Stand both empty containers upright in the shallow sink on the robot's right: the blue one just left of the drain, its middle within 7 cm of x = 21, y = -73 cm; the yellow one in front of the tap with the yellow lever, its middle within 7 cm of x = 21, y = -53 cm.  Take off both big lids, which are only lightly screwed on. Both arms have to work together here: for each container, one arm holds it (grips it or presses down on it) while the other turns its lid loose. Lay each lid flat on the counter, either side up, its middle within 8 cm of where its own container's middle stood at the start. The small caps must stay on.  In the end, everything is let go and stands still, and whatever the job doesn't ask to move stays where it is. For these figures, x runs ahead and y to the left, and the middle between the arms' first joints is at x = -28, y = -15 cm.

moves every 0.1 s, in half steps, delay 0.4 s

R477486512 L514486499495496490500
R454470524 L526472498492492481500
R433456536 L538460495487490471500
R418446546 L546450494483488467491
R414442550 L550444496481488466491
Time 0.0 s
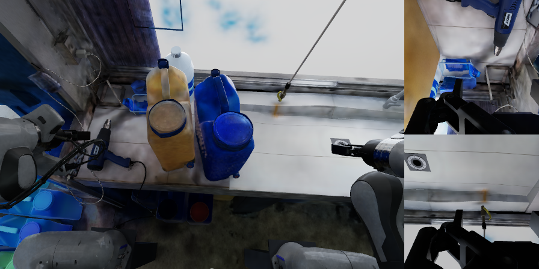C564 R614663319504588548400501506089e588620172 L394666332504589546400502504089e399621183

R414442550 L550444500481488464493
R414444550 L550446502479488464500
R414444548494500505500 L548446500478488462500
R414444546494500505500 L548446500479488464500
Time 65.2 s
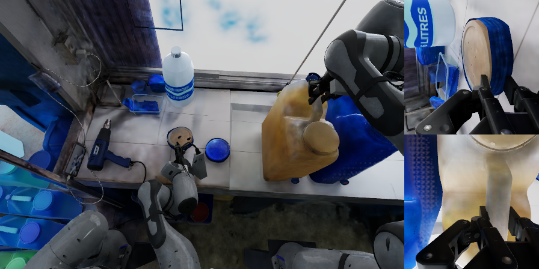C564 R599662362494600495401494509030e595595247 L471743352483551584512586450027e472657206

R520532538490492499490 L479516516510502503490
R517528531492492499490 L479510516510502503490
R516524521492494499490 L477510516510502503490
R513518513494494501490 L477512516510502503490
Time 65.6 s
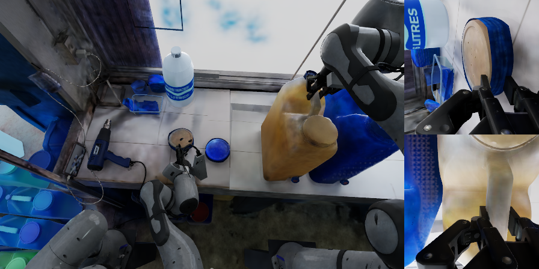C564 R601665370494599492401494509030e596597256 L471749353482551584511586450027e474663208

R513516507494494501490 L477514514508502503490
R512516505496494500490 L477516516508502503490
R510516505496494500490 L477516516508502503490
R508516503496494500490 L477514514509502505490
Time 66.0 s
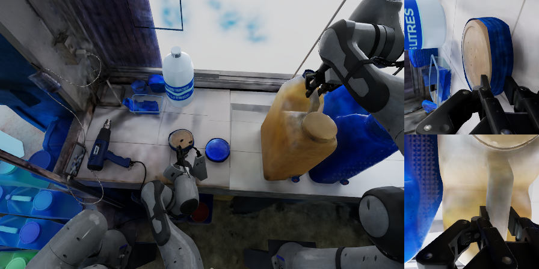C564 R601667373494599490401495509030e596598260 L471751353482551584511586451027e474665208

R508516503496494500490 L477514514509502505490
R508516503496494500490 L477512512507502505490
R508516503496494500490 L477512512506502503490
R508516503496494500490 L477510510506502503490
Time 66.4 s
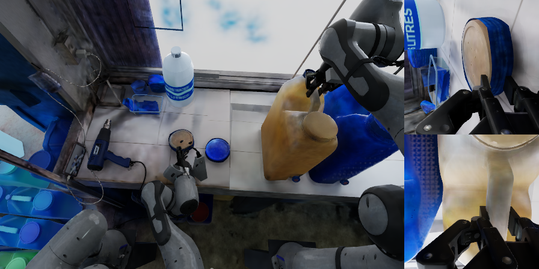C564 R602667373494599490401494509030e596599261 L471752354483550585511587451026e474666208

R506516503496494498490 L477510510506502503490
R506514503496496498490 L477510510506502503490
R504514502 L477510510506502503490
R504514500 L477510510506502503490
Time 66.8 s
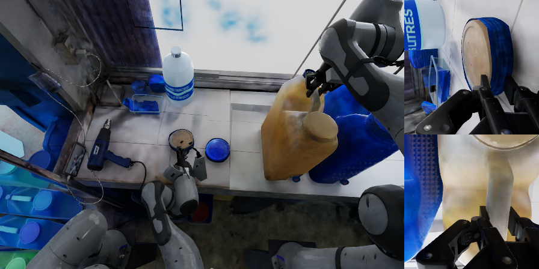C564 R602667373493599490400494508030e596599261 L471752354483549585511587452026e475667208

R504514500 L477510510504502504490
R504512498 L477510510504502504490
R504512498 L479510510e507524509
R504512498 L479508508e505524508
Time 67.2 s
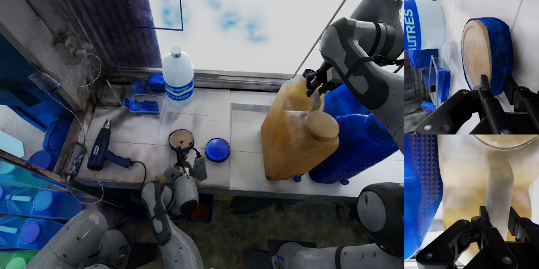C564 R602667374493599489400494507030e596599262 L471752354483549585511587452026e475667208

R504512498 L481508508
R502512498 L481508508e505522506
R502512498 L481508508e505522506
R502512498 L481508508e505522506
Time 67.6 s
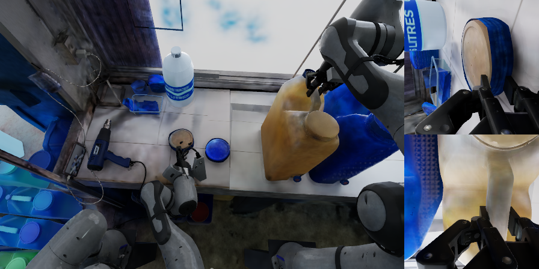C564 R602667374493599489400494507030e596599262 L471753354484548586510588453026e475668209

R502512498 L481508508e505522506
R502512498 L481508508e504522504
R502512496 L482506506e502520502
R502512496 L488504503e502516500
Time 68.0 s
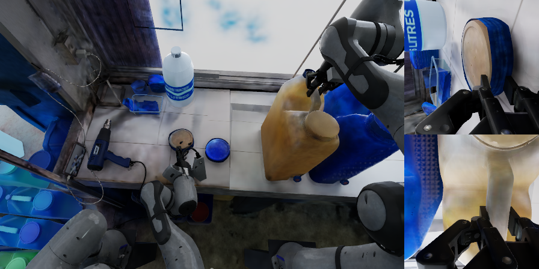C564 R603667374493599489400494507030e596599262 L471753354484548586511588453026e475668209

R504512496 L494502501e500512498
R506510495 Le500508496
R506510495 Le500508496
R506510495 Le500508496
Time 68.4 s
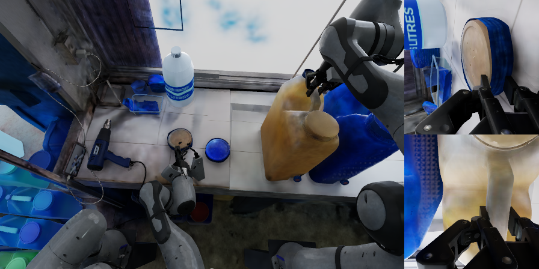C564 R602667374493599489400494506030e596599262 L469753355483547587509588454027e476669210

R506510495 Le500508496
R506510495 Le500508496
R506510495 Le500508496
R506510495 Le500508496
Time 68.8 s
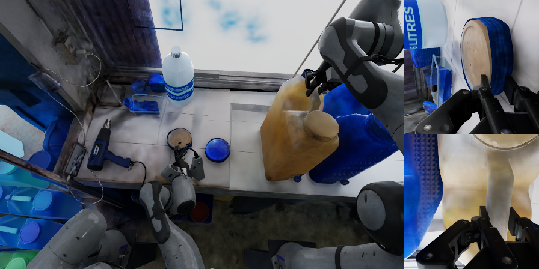C564 R602667374493599489400494506030e596599262 L469753355483547587509588454027e476670210

R506510495 Le500508496
R506510495 Le500506496
R506510495 Le500506496
R504504498498500498528 L498496498500498502514
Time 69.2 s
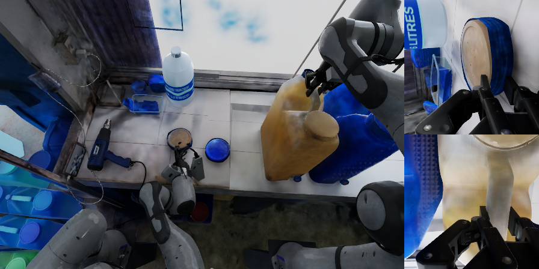C564 R602668374493599489400494506030e596599262 L469753355483547587509588454027e476670210

R502498500498500498528 L498492498500498502512
R502498500498500498528 L500492482500498502512
R500494500498502498521 L505488465500500502505
R496456500500502500512 L509470449
